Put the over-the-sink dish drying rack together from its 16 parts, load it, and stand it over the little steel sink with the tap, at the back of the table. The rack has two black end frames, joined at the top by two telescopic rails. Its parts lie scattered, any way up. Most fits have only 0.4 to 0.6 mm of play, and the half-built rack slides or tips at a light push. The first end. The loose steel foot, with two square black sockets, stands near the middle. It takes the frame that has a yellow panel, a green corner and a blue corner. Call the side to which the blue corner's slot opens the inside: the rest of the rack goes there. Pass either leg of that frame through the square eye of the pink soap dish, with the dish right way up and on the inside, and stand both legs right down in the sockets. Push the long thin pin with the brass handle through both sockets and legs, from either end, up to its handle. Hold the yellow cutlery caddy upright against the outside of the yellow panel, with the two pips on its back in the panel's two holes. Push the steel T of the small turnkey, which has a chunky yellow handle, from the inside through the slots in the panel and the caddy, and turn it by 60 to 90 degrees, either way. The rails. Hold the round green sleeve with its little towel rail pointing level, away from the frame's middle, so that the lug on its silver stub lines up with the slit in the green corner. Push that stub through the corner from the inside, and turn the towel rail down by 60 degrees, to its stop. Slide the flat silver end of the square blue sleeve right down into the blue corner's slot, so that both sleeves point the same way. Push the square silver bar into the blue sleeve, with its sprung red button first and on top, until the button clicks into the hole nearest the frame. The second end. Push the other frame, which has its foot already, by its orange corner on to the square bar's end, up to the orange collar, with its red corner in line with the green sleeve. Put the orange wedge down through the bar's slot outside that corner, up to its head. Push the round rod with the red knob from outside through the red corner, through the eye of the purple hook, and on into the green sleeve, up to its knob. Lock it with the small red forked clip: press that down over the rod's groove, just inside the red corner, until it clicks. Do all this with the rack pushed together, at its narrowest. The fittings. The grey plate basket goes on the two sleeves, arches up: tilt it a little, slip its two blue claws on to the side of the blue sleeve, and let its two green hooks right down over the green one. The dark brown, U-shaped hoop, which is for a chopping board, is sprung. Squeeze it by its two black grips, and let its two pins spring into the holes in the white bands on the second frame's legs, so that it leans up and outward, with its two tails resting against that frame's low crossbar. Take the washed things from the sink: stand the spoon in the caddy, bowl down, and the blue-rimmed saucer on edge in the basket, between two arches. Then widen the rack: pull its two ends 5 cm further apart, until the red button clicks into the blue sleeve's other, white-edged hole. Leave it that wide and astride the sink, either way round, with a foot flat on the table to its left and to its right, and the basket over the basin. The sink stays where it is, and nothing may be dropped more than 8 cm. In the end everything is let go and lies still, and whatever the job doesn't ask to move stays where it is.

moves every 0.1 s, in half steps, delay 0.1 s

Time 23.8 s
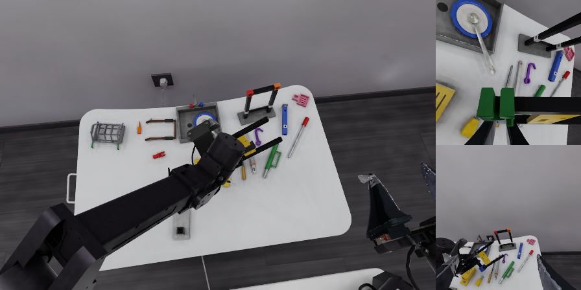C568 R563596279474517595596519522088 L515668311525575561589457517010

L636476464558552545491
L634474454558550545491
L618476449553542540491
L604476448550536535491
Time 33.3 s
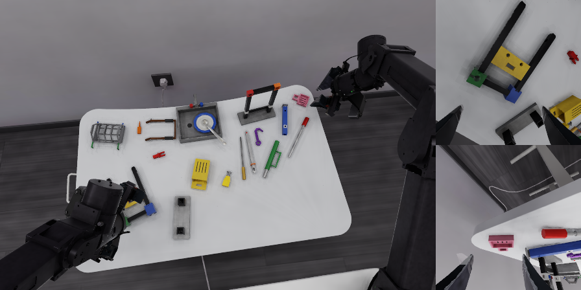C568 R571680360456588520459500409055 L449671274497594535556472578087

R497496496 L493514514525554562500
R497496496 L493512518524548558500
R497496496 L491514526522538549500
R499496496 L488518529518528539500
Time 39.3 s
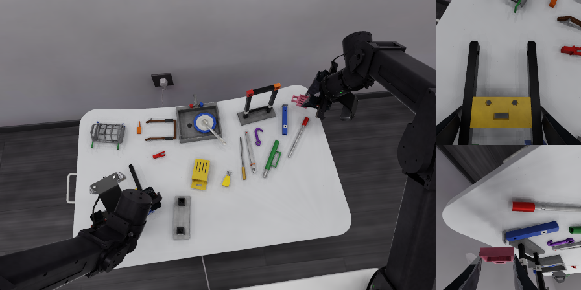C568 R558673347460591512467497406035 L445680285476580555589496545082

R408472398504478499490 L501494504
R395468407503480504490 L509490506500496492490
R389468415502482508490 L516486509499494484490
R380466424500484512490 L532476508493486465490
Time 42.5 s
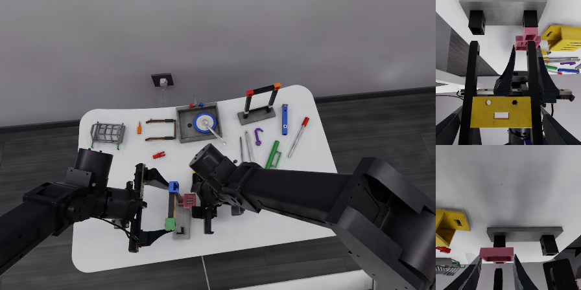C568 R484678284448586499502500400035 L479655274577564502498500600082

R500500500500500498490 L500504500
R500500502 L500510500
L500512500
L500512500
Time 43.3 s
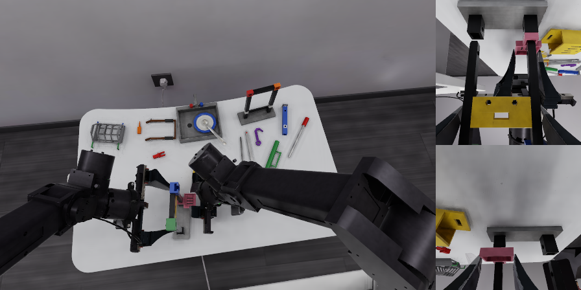C568 R484678284449586499502499400035 L479657274577564502498499600082

L500514500
L500512500
L500514500
L500512500
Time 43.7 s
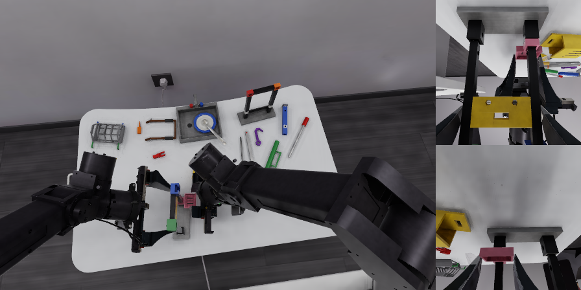C568 R484678284449586499501499400035 L479660274577564502498500600082

L500508500
hold
hold
hold
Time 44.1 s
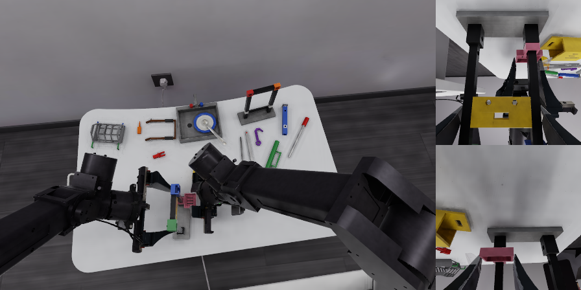C568 R484678284449586499501500400035 L479660274577564502498500600082

hold
L500506500
L500512500
L500516500
L500518500
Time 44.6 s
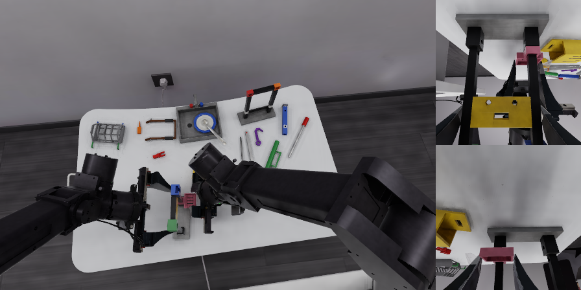C568 R484678284449586499501500400035 L479662274577564502498500600082

L500512500
L500512500
L500512500
L500512500
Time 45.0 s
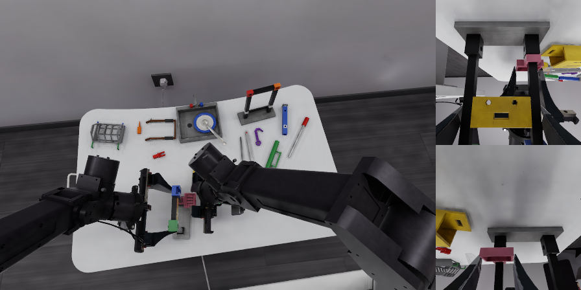C568 R484678284449586499501500400035 L479665275577564502498500600082

L500510500
L500506500
hold
hold
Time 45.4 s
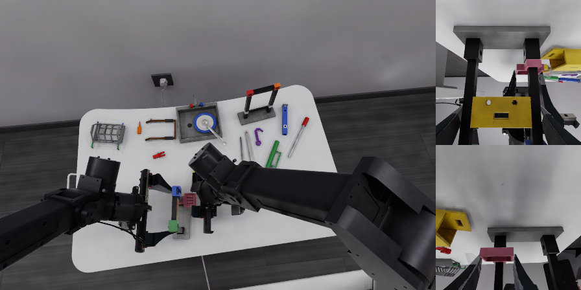C568 R484678284449586499501500400035 L479666275577564502498500600082

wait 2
R500500500500500500514
R500500500500500500509 L500500500
R500500498500500500507 L500500500500500502514
L498500498500500502507
L498500498500500502506
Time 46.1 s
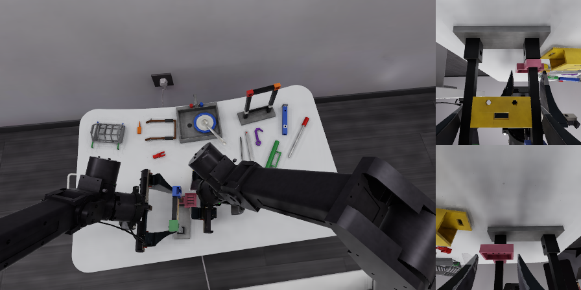C568 R483677284449586499501500400044 L479666274577563501498500600086

hold
hold
hold
R508490500
R516478501
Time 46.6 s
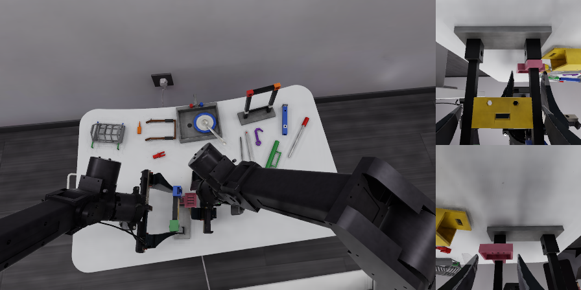C568 R484677284449586499502500400044 L479666274577564502498500600087

R527460503 L484494501
R534448505 L471490500
R556442523510492500500 L465486501
R576438542518486498500 L469484498
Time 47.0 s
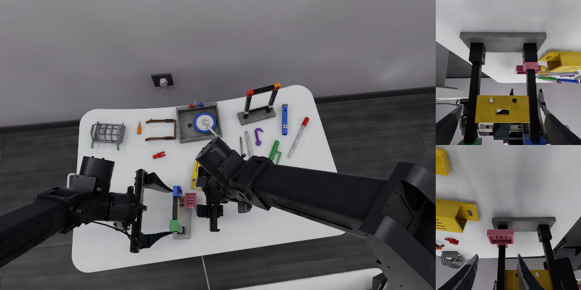C568 R489668285448586500502502400044 L474665275576565502497500600087

R603442563530480496500 L481490506507506503500
R617446574540474496500 L493496516514510507500
R629452570545468491500 L492500540529518521500
R634454565549464488500 L487506558539524533500
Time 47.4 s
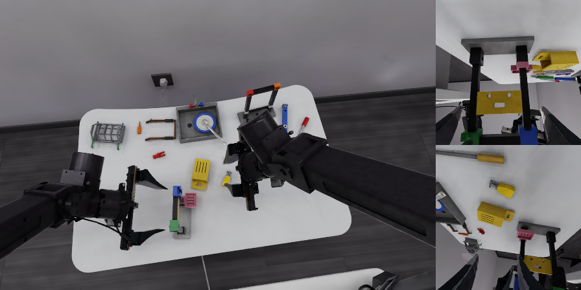C568 R511657299449585514514523404044 L472663278573569504503491600087

R639456549550464484500 L483506577548534545460
R641458541551462479500 L481504586554540554460
R636462527548464474500 L485496589553546559460
R630464518545466472500 L491492588551548561471
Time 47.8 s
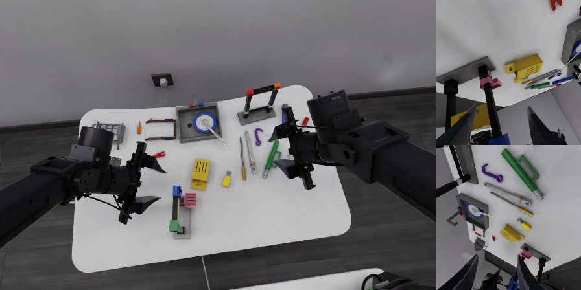C568 R537649308455584530535548420044 L469663294551585515533465588043

R609472504538470474500 L507490582545552562484
R589478498530474476500 L518488580541554563494
R558486494521480481500 L543490563532554559500
R540492496514486487500 L561494549526552556500
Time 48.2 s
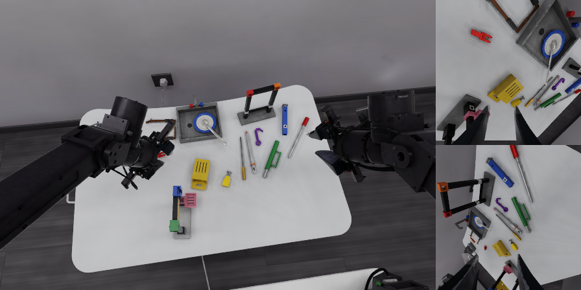C568 R555644308462583541553556436044 L474660309524593526572465560027

R520498496507490493500 L593510518518548547500
R508498498504494497500 L614524497511546543500
L627534472507544535500
L627536460506542531500
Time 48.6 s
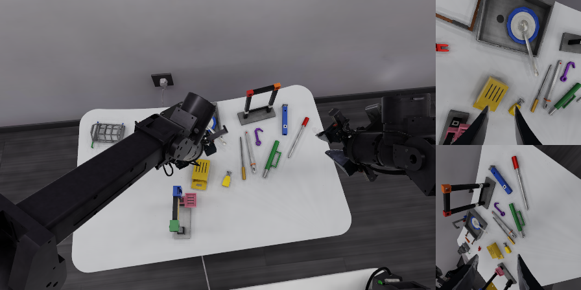C568 R557643308462583542557556440044 L496664309509595529594482531027

L613536454506536527500
L601536455507532525500
L568542472506522521500
L546548486507516515500
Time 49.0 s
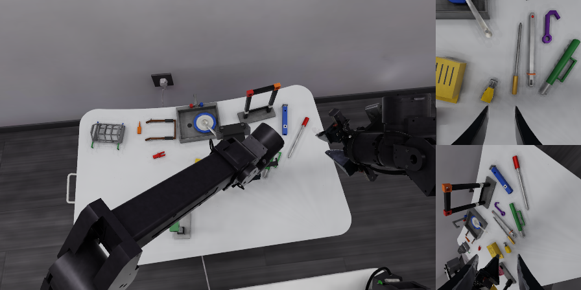C568 R557643308462583542557556440044 L518671299502596530600496508027

L519542502506508509500
L507532513505502505500
L503512516
L502502512
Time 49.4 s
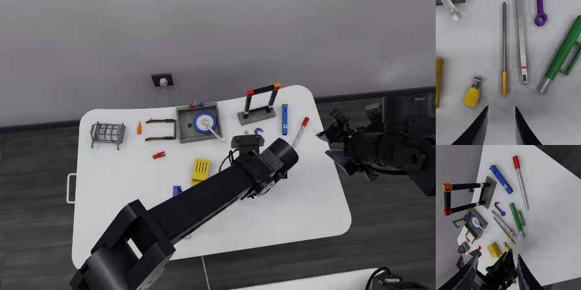C568 R557643308462583542557556441044 L520678299499595530600500504027

L500498510
L500498510
L500498508
L500498508
L501500506
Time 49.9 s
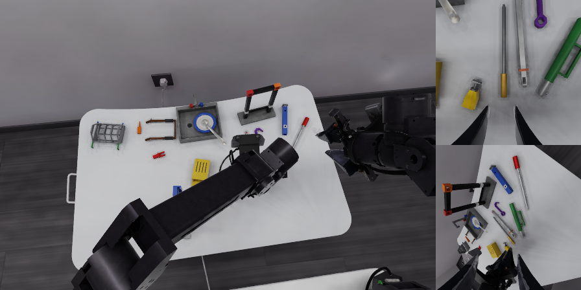C568 R557643308462583542557556441044 L520678299499595531600500505027

L501500504
hold
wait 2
L499512504
L500524508
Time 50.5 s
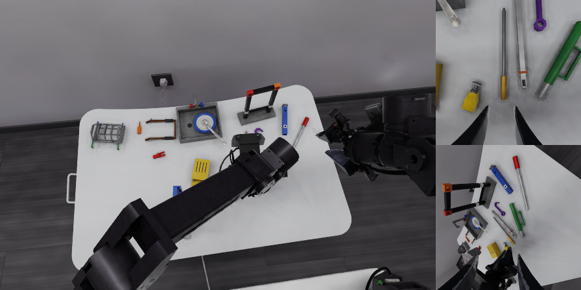C568 R557643308462583542557556441044 L520678300499595532600500505027

L500532510
L500528508
L502518508
L501514506
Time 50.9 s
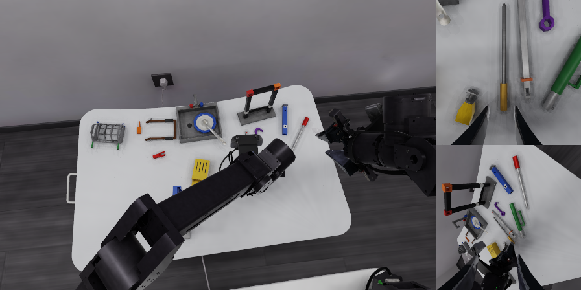C568 R557643308462583542557556441044 L519684302498595532600500505027

L501514506
L501514504
L501514504
L501514504
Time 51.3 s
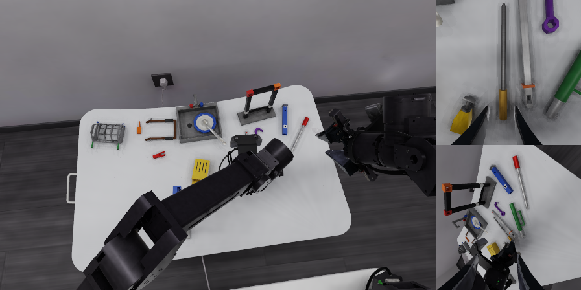C568 R557643308462583542557556440044 L519686303498595532600500505027

L503510504
L502506500
hold
hold
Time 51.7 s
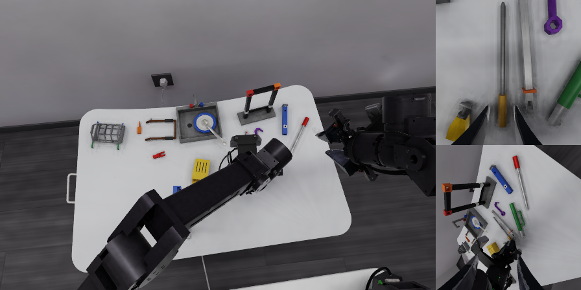C568 R557643308462583542557556440044 L519687303498595532600500505027

hold
L502502498500502500473
L502502498500502500473
L502500498498500500485
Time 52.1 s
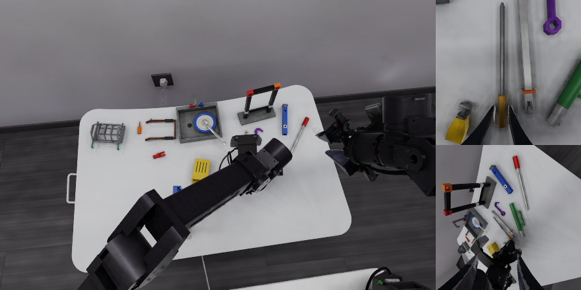C568 R557643308462583542557556440044 L519688304499595532600500505009

L500500498498500500492
L499500496498500500492
L500502498500500500492
hold
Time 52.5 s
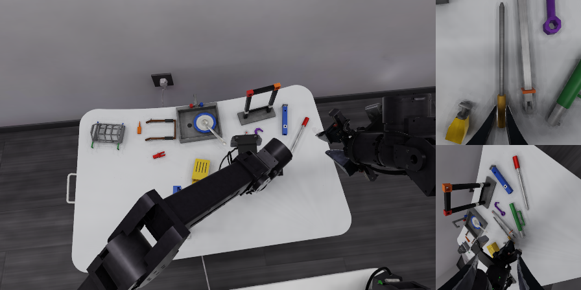C568 R557643308462583542557556440044 L519688303498595532600500504009

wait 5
L500492498
L500484498
L500470498
L500456500
R491494487495500497500 L503454505
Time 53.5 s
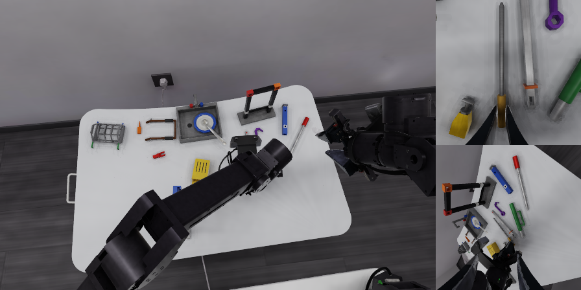C568 R557643308462583542557556440044 L519686302497595530600502504009

R484488473493498493500 L506460509
R475480450489496486500 L501460514499496494492
R472474434486496480500 L498452521494492489492
R472472412486492472500 L482422534483478479492
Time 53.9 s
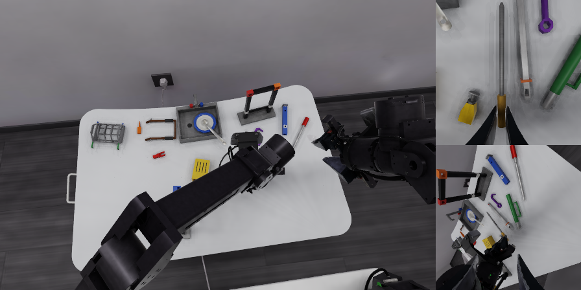C568 R552640300466587535564549440044 L520680303500596527600499505009

R475472399489490466500 L466400546476466470492
R483478397497486464500 L443392542467448466492
R489484404505482464500 L431398532460436465492
R491492416516478468500 L424420518459426470492
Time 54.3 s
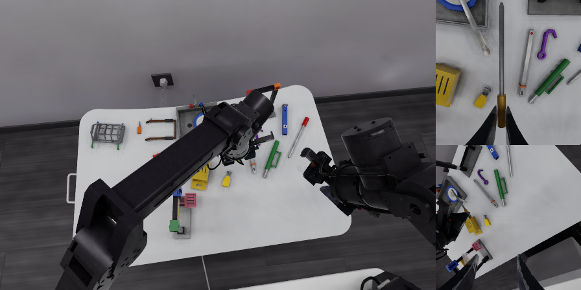C568 R546634281479593531579534450044 L510663312514598511592483536009

R491500424523474471500 L424438509460422474492
R485506436530470478500 L428454507461418477492
R477508446538466484500 L430464508461416481492
R463512457540466496500 L431476504463416487492
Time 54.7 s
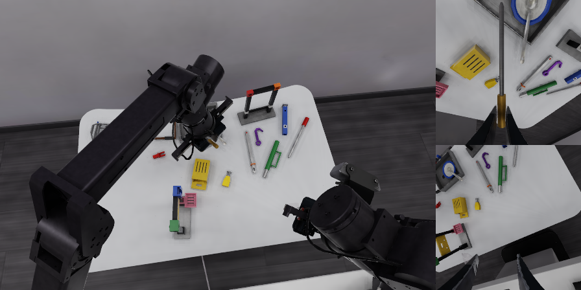C568 R541635265483590541593528477044 L496655314526597497559487579009

R448512466542466504500 L433486500461416490492
R418522468537464513500 L434494499462414492492
R393530465534460518500 L436498499462414493492
R374546473526462519500 L440504498460414496492
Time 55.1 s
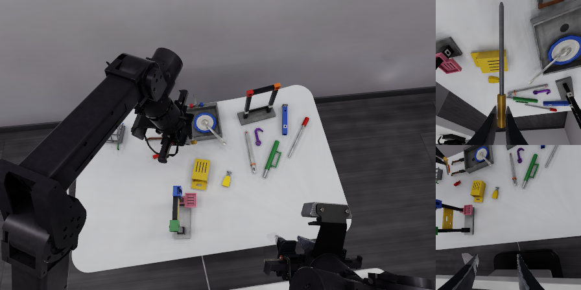C568 R528641257467579552594534509044 L482656313533594489510508599009

R365554481522464518500 L445506499458416496492
R371564500517468515500 L453510499456416497492
R378568513515470513500 L461514500454418495492
R400568529513474514500 L470522502448420494492
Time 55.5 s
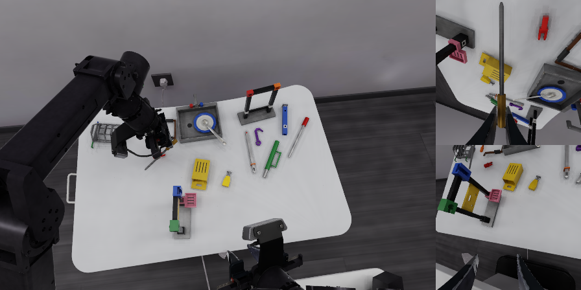C568 R506656255452572550588536532044 L472658313541590485461532586009

R416566540513476514500 L476532503443422493492
R441552543513482512500 L491544508439424492492
R457540539513484512500 L503548514437426490492
R473522530510490510500 L522558518437438490492
